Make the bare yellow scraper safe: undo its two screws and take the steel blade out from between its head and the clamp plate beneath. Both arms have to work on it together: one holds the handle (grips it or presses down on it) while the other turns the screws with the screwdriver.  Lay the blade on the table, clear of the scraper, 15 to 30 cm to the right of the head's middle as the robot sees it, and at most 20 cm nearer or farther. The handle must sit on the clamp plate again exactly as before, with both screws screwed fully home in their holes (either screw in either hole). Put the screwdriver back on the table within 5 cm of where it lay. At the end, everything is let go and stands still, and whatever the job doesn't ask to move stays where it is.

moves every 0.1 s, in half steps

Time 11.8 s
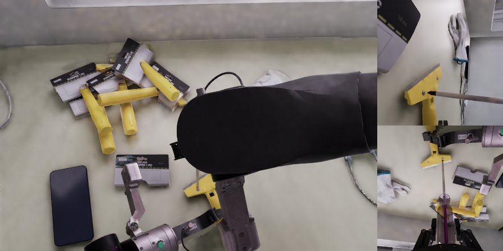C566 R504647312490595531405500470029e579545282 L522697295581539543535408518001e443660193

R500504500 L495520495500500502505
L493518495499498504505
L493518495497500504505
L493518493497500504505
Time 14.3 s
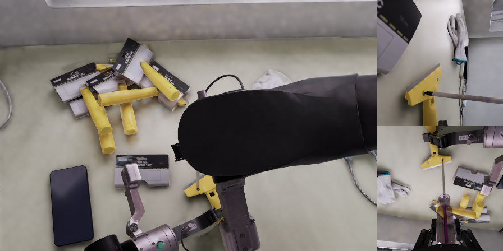C566 R504648312490595531405500470029e579546282 L522697295582538543534408518000e442660193

R500504500 L493518495497500506505
R500504500 L493518495497500506505
R500504498 L493518495497500506505
R500506498 L493518495497500506505
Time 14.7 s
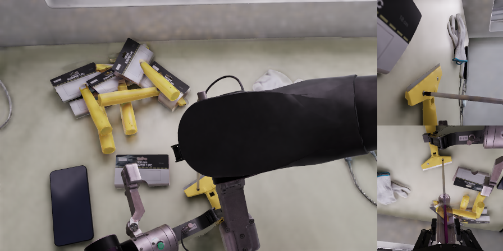C566 R504649312490594531405500470029e579546283 L522697295582538543534408518000e442660193

R501506496 L493518495497500504505
R503508494 L493518493497500504505
R503506494 L493518493497500506505
R503504496 L493518493497500506505
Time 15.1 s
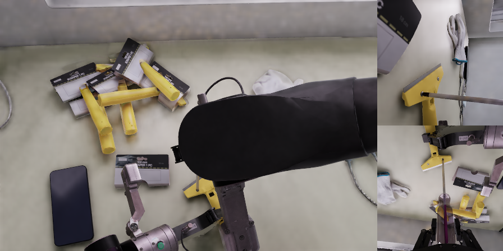C566 R504649311489594532405499470029e578546283 L522697295582538543534408518000e442660193

R503504496 L493518493497500506505
R503504496 L493518493497500504505
R503504496 L495518493497500504505
R503504496 L495518493497500504505
R502504498 L493518493497500506505
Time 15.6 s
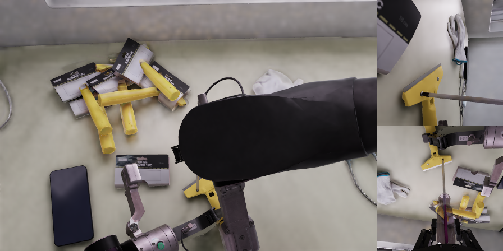C566 R504649311490594532405499470029e579546283 L522697295582538544534408517000e442660193

R502504498 L493518493495500505505
R502504498498484502490 L493518493495500503505
R500502498498468502490 L493518493497500504505
R503502496498466502490 L493518493497500504505
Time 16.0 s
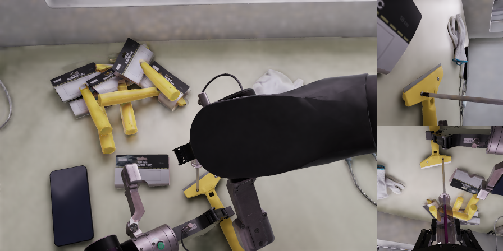C566 R503649312484594529411499455029e582547283 L522697295581538544534408518000e442660193

R503504496498464502490 L495518493497500504505
R503504496498464502490 L495518493497500506505
R503504496498466502490 L493518493497500506505
R503504496496466501490e533530511 L493518493497502504505
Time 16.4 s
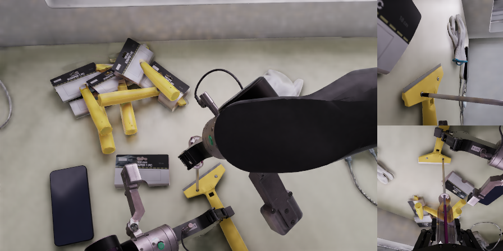C566 R503649311475594523427498432029e588550283 L522697295581538544534408518000e442660193

R502502498496466501490e535534513 L493518493497502504505
R503502496498466502490 L493518493497500506505
R503502496498464502490 L493518493495500505505
R502502498498464502490 L493518493495500503505
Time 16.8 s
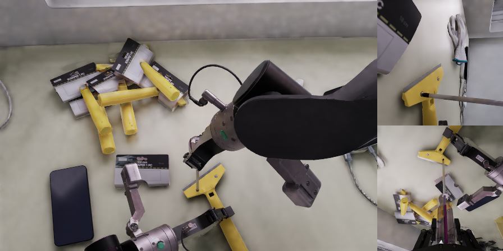C566 R503649311469594515448497414029e594556285 L522697295581538543534408518000e442660193

R502504498498466502490 L495518493497500504505
R500502498498466502490 L495518493497500504505
R502502498498464502490 L493518493497500504505
R502502498498464502490 L493518493497500504505
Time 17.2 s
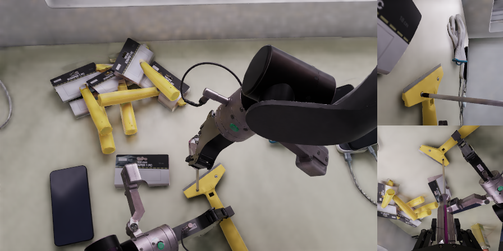C566 R503649310465594505475496403029e597562286 L522697295582538544534408518000e442660193

R502502498498466502490 L493518493497500506505
R502502498498466500490 L493518493497500506505
R502502500498466500490e486486500 L495518493497500506505
R500502500498466502490e482482500 L495518493497500504505
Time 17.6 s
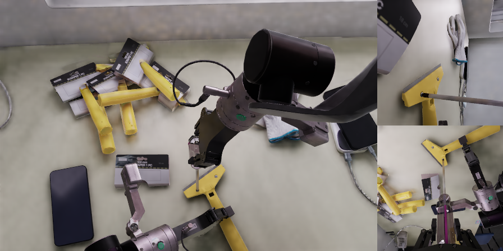C566 R503649310464593495501495400029e596563287 L522697295581538544534408517000e442660193

R502502500498464500490 L493518493495500503505
R502502500498480500490 L493518493495500503505
R504502501 L493518493497502506505
R504502501 L493518493497502506505
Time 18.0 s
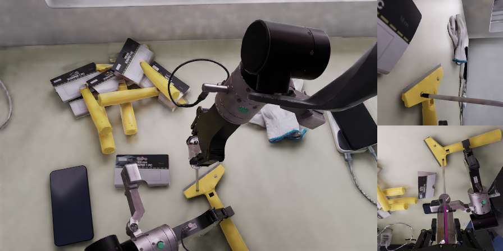C566 R503649310464593490514494401029e594561288 L522697295581538544534408518000e442660193

R502502500 L493518493497500504505
R502502500 L493518493497500504505
R504502501 L493518493497500504505
L493518493497500506505
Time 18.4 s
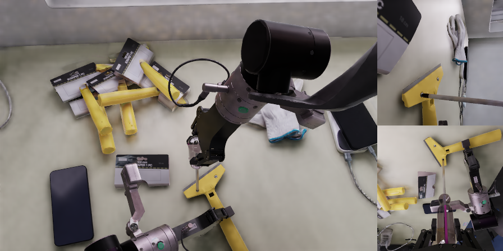C566 R503650310464593490514494401029e594561288 L522697295581538544534408518000e442660193

L493518493497500506505
R500498500500508498490 L493518493497500506505
R498496500500516498490 L495518493495500503505
R498490498500510498490 L496502499495500503505
R498484498 L499488506497500504505
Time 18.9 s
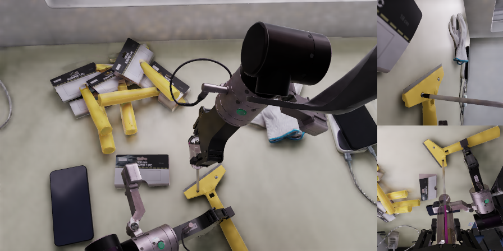C566 R503649310465593492506493400029e595561287 L522697295581540543535408519000e443660193

R500474502502504502490 L497482510499502506505
R501468508504508503490 L494476511499504506505
R514478518504528501490 L483484522496508512505
R523488525504544501490 L476492529493512519505
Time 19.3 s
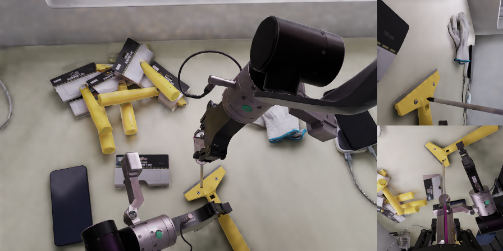C566 R506646312465594498491494401029e598560285 L520695297580548537543412521000e443662198

R531492526502554500490 L470492540495514524505e471516581
R534492529502562498490e524482475 L468492544494518525505e458512597
R533494527504568499490e506460471 L464508541494518529505
R532492529507570495490 L468510542494516525505
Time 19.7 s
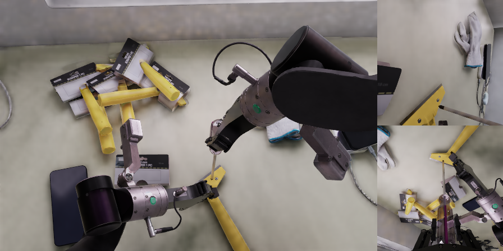C566 R513646316469594514445494417029e601557281 L514696305573564524561423520000e438664215

R520494517505568495490 L475514533493514519505e461492581
R507492509507566495490 L480518528496510516505e454486570
R504496503505558495490 L484522514498506512505
R502496502505552497490e469486506 L493520505499502504505
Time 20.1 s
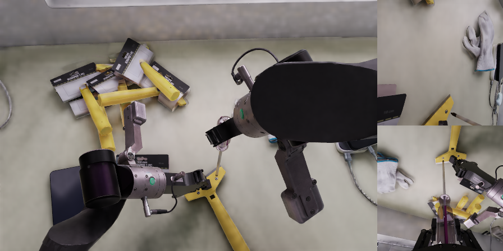C566 R515646318482594528412498453029e595549279 L511699309568571518568429518000e432662226

R501500504505536497490e480500511 L496518499500500500505
R494504499502518498490 L494516499500500500505e479492505
R494506499502508500490 L492518499500500500505e473490506
R496508501 L486522500500502502505
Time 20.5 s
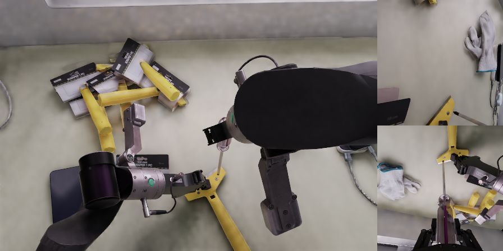C566 R515647318488594531406499465029e592549280 L511700310570569519567428517000e430661227

R496506501 L484526500497500504505
R498506502 L480530497497500506505
L480530495497500506505
L480528495497498508505e486494500
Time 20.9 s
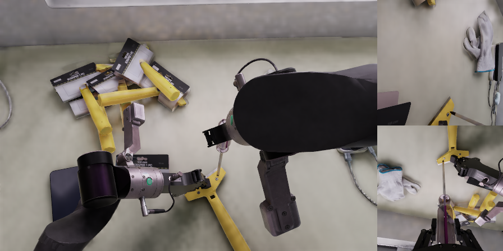C566 R515649318488594531406499465029e592549281 L511700310571567519565426516000e429661227

R496496501 L480528495497498510505e488496500
R496496501 L483528492497500510505
R498496502 L483528492497500508505
R498496502 L483528492497500508505
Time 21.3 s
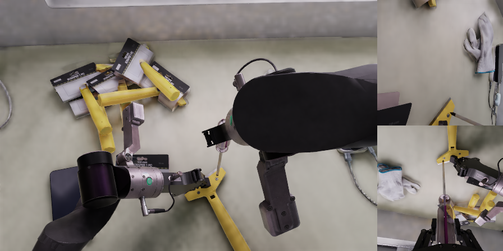C566 R515649318487594531406499465029e591549281 L511701310571568519566426516000e428661227

L483528492497500508505
L483528492495500507505
L483528492495500507505
L483528492495500507505
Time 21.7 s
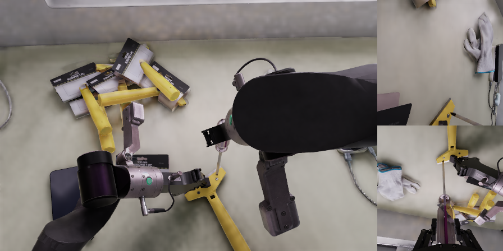C566 R515649318487594531406499465029e591549281 L511701311571567519565426516000e428661228

L483528492497500510505
L483528492497500510505
R501500494 L483528492497500508505
R500500488 L483528492497500508505
R500500488 L483528492495500507505
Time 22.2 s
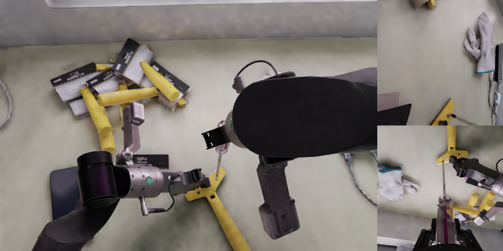C566 R515648317487594532406499465029e591549281 L511701311571567519566426516000e428661228

R501500494 L483528492495498507505
L483528492497498510505
L483528492497500510505
L483526490495500507505
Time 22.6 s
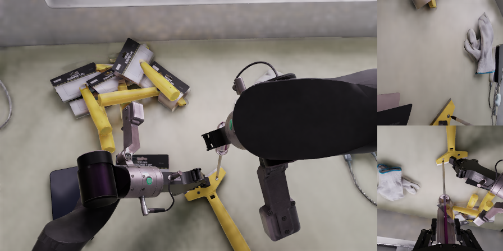C566 R515648317487594532406499465029e592549280 L511701311571568519566426516000e428661228

L483526490495500507505
L483528490497500508505
L483526490497500508505
L485526490495500507505
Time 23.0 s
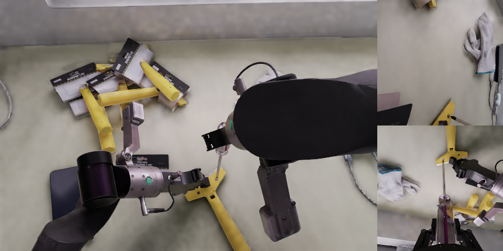C566 R515648316487594532406499465029e592549280 L511701311571568519566426516000e428661228

L483526490495500507505
L483526490497500508505
L485526490497500508505
L485526490497500508505
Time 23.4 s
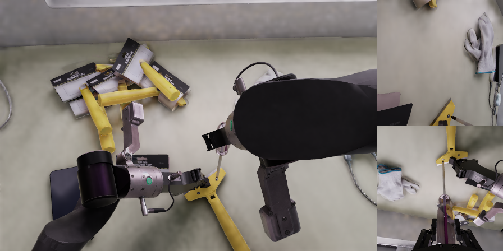C566 R515648316487594532406499465029e592549280 L511701311571568519566427516000e428661228

R500502498 L485526490495500507505
R501502496 L485526490495500507505
R500504498 L485526490497500508505
L485526492497500508505
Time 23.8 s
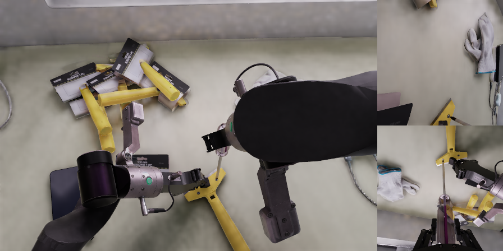C566 R515649316487594532406499465029e592549280 L511701311571568519566427516000e428661228

L485526492497500508505
R500504500 L485526490495500507505
L485526490495500507505
L485526490497500508505
L485526492497500508505
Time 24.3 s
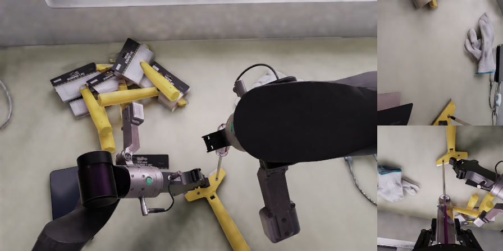C566 R515649316487594532406499465029e592549281 L510701311571568519566427516000e428661228

R500504500 L485526492497500508505
L485526490497500508505
R500504498 L485526490495500507505
L485526490495500505505
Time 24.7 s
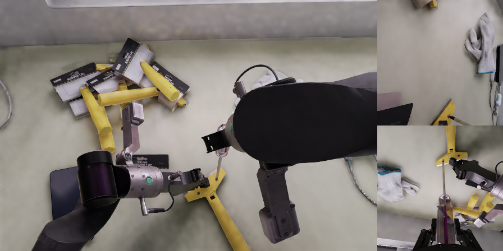C566 R515649316487594532406499465029e591549281 L510701311571568519566427516000e428661228

R500504500 L485526490497500506505
L485526490497500508505
R500504500 L485526490495500507505
R500504498 L485526490495500507505
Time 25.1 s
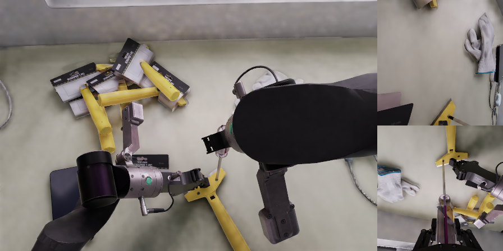C566 R515650316487594532406499465029e591550281 L510701311571568519566427516000e428661228

R503504496 L485526490497500508505
R503504496e505510505 L485526490497500508505
R503504496e505510505 L485526490497500508505
R503504496 L487526490495500507505
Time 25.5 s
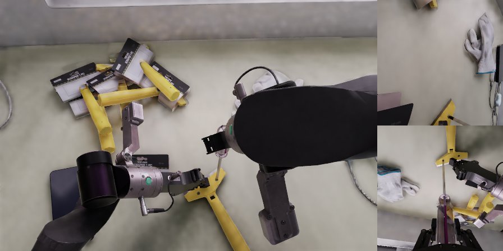C566 R515650316487594532406499465029e592550281 L510701311571568519566427516000e428661228

R503504496 L487526490495500507505
R503504496 L487526490497500508505
R501504496 L487526490497500508505
R501504496 L487526490495500505505
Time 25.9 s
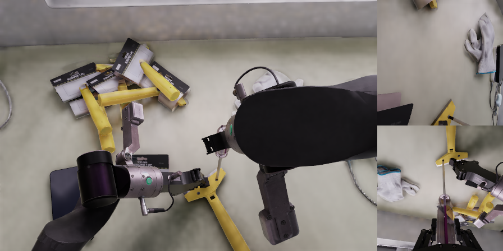C566 R515650316487594532406499465029e593551281 L510701311571568519566427516000e428661228

R503504496 L487526490495500505505
R502504498498484500490 L487526490495500507505
R502502498498468502490 L487526490497500508505
R504504499498466502490 L487526490497500508505
R504504499498466502490 L487526490495500505505
